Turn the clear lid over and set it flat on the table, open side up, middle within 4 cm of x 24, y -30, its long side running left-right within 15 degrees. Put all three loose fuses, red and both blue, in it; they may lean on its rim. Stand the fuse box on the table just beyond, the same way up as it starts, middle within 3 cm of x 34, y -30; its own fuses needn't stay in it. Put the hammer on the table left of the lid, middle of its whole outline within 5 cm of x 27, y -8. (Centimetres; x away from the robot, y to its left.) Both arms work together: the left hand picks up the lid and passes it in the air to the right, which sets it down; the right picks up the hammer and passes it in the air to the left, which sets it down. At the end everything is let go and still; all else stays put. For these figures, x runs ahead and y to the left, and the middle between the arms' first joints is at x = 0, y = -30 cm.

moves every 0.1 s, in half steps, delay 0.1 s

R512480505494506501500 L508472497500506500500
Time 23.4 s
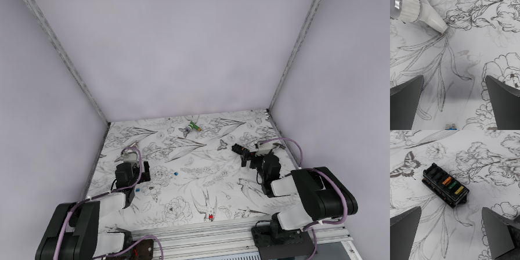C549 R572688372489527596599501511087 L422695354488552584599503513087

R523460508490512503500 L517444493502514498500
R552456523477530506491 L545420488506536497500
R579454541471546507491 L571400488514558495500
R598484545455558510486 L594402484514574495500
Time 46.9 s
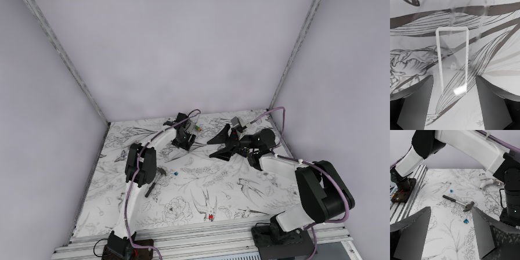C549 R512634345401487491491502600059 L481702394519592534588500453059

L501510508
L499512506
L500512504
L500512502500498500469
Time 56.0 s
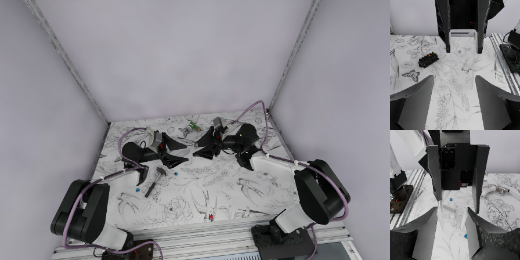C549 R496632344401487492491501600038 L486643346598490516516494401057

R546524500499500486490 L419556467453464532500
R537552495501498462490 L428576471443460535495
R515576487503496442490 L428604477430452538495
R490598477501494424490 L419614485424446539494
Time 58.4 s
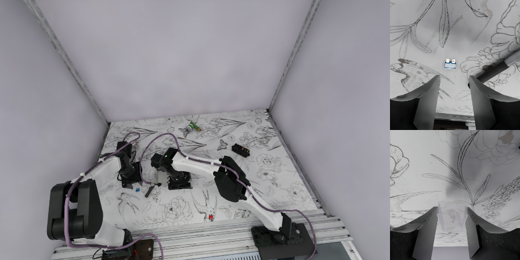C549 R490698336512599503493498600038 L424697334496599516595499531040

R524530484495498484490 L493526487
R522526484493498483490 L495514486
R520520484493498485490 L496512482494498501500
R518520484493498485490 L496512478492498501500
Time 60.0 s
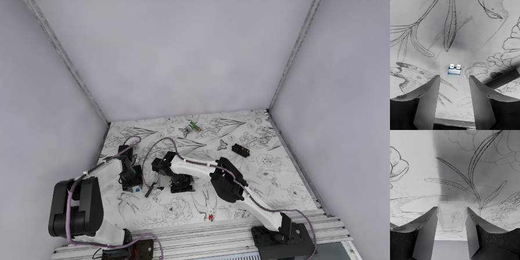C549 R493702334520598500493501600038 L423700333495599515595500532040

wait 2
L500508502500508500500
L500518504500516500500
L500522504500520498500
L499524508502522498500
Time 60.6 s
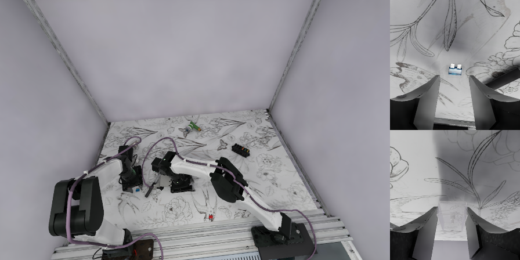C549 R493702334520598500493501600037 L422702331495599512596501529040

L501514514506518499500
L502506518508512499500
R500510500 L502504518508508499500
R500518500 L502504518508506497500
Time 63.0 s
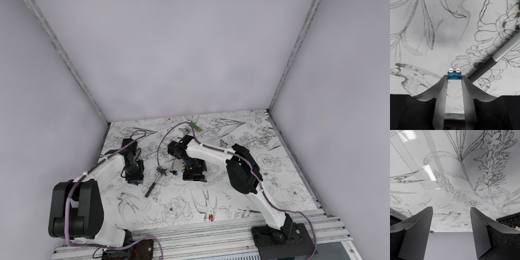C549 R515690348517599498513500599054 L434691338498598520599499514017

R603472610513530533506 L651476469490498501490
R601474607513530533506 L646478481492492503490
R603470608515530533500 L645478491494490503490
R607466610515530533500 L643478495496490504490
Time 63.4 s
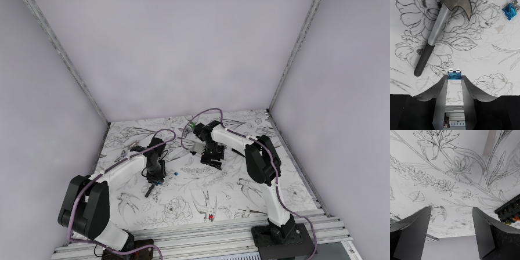C549 R535690363508600498534500594060 L459690335500599517600499507017

R609462610517530534500 L643476495498490504490
R609460608517528534500 L639478492497492506490
R604458612519528534500 L635480492497492506490
R579470603519522530505 L601500489497492506490
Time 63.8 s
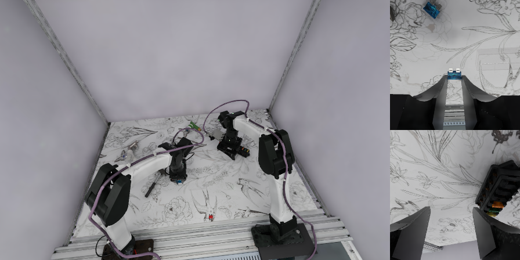C549 R556689377497600501552501585061 L485691336501599517600498503017

R558492590516516526505 L569518488497490508490
R525522554508506519500 L525526488495490508490
R501532532505500514500 L508524499499490506490
R488516525509496513500 L504504504504492502490
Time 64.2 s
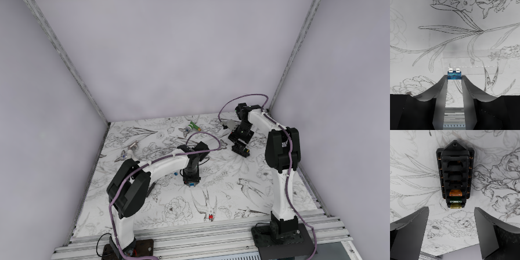C549 R566692386491600505560501580065 L493697335499599513600501504017

R488502519509496511500 L502490504504492502490
R491496513507496509500 L496488498502494504490
R493492511505498509500 L493488493500494504490
R493492511505498509500 L493488493499496506490
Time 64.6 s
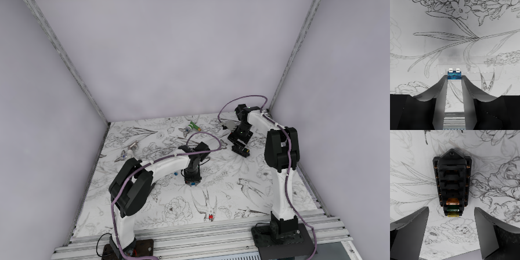C549 R565693387490599507560500580065 L494698336500599515600499505017

R493492509505498509500 L493488493499496506490
R493492509505498509500 L493488493499496506490
R493492507503498506500 L495488493
R498492504 L497488494
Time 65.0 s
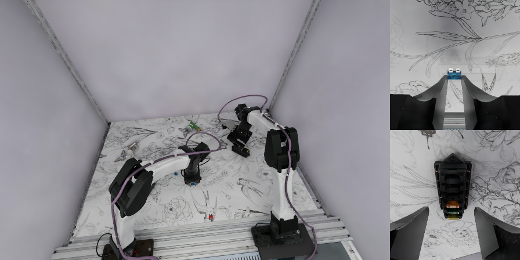C549 R564693388487599508559501581065 L493698335498599515600501507017

R500492502 L502488498
R502492502 L502490502
R504492502 L504492502
R504492502 L502496502
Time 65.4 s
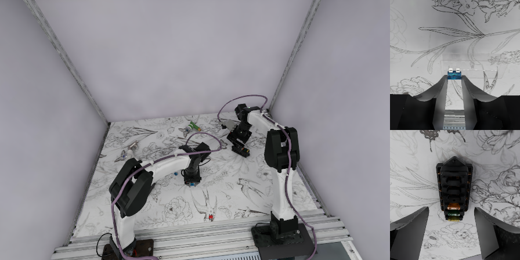C549 R563693388486599508558502581065 L493697335496599515600502508017

R504492502
R502492502 L502496502
R500492502
R500492502
R500492502
R500492502
R500492502
R500494502
R500494502
R500494500
R500494500
R500494500
R500496500
R500496498
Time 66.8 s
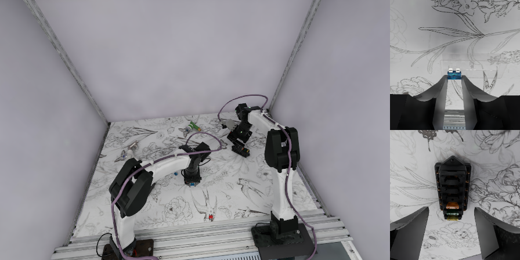C549 R564692389486599508559502581065 L493696335496599515600502508017

hold
hold
hold
R500504498
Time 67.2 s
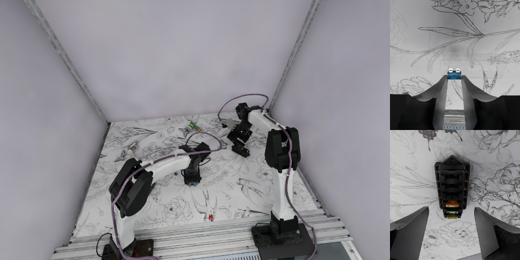C549 R564691389486599509559501581065 L493696335497599515600502508017

R502506498
R502506498
R502504498
R500504498
R500520498 L504504502
R500538500 L508508505500496498490
R500552500 L508508505
R502562500 L506508503
R500562502 L504522502
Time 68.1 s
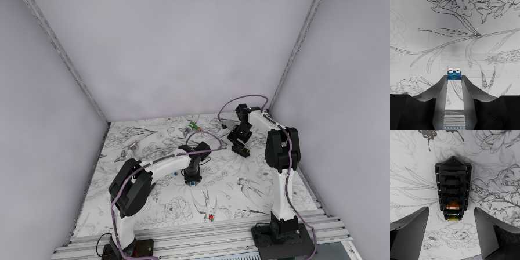C549 R564694388486599508559502581065 L494696336497599516600501508017

R500558504 L504534500
R499550506 L502540500
R500542504 L498548496
R500538502 L493548491493498505490
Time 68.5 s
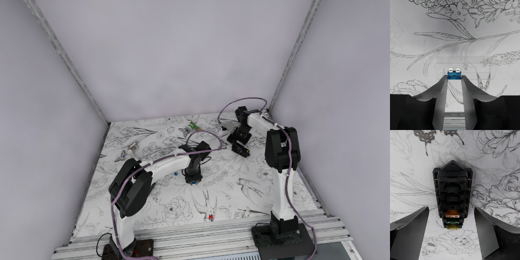C549 R564697389485598510559500581065 L496696338500598519600498508017

R500538498 L489548487491498507490
R502538496 L487544485491498507490
R502538496 L487544485491498507490
R502536496494498497460 L487544483491498507514
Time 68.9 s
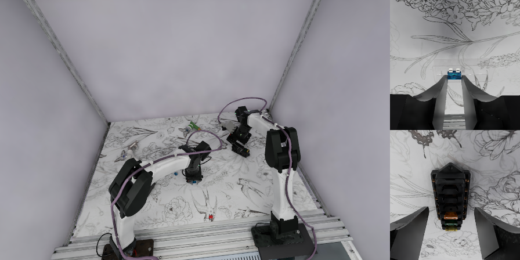C549 R564698389485598511559500581065 L496696338501598520600497508017

R500530496496498498460 L485544483489498509511
R500518496496498498470 L485540483491498509510
R502512498498498500488 L491530489493498505500
R502512498498500500488 L495514493
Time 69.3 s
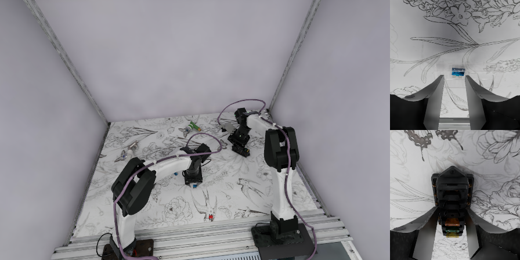C549 R564700389486599509559501581037 L494702336497599515600502508028

R502512498498500500488
R500512496 L504496502
R500512498 L504496502
R500512498 L502496502
R500512498 L502496502
R500512498 L502496500
R500480498 L502468500
R502450498 L502440500
R489406493 L480406500
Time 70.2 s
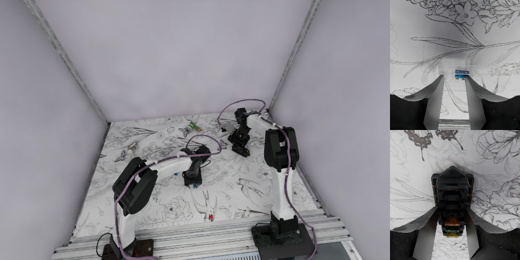C549 R564700389486599509559501581037 L494702335496599515600502509028

R475362488500502500490 L460374500504502498500
R426370471502510500490 L412386498508504499500
R384400445502518500490 L372408495510506499500
R351432420498524500490 L340442494510508503507
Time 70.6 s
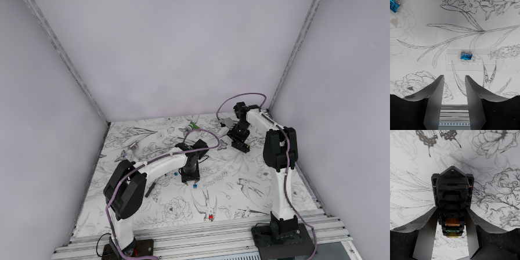C549 R557690389487599509560500580037 L487688336499598519600499510028

R339438415500528502490 L330470489507512507507
R349438420504534502490 L344480494510516505508
R360438429506540503490 L356480499514518503500
R363438434508542503490 L381480503514518501505
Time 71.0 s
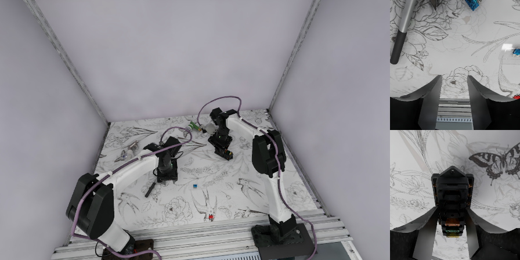C549 R531690375489599506564503576037 L460685333496598521599502511036

R359438437510542505490 L403480505514518499500
R353442443510542505490 L435484506510520499500
R352454445506540505490 L454490502506518499500
R384492453502536502490 L476492502504516498500
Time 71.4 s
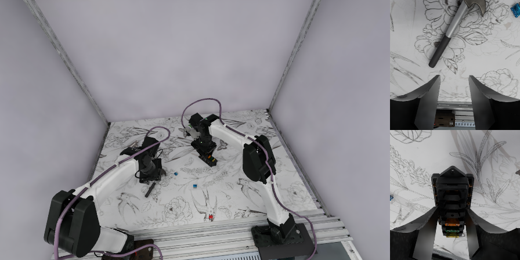C549 R507686366489599512573500568037 L446683334496597525600502508038

R419518459498532500490 L490492501504512496500
R466536473498528498490 L498492502504510496500
R486542495504522500490 L500492502504508496500
R495540508506516503490 L500492502504506496500
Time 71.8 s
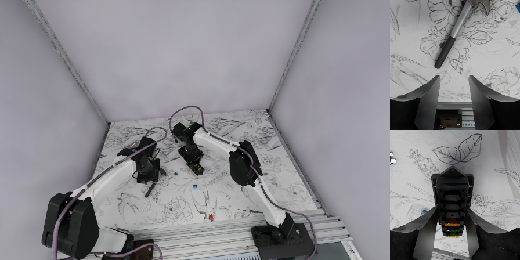C549 R497694359492599509579501561037 L445683334497597526600502505038

R493532511508512505490 L500492502502506496500
R486506517509508507490 L500492500
R486490519509508507490 L500494500
R488486517509506507490
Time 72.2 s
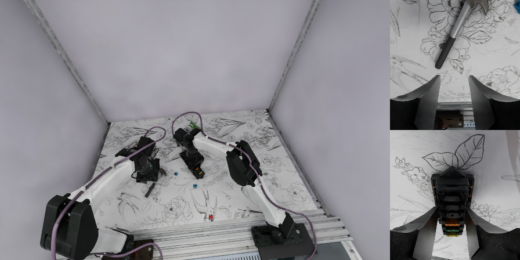C549 R497700359493599510581500559037 L445682334499596527600501502038

R493484511508506505490
R493484511506506505490
R493484511506506505490
R493484511506506505490
R493484511506506505490
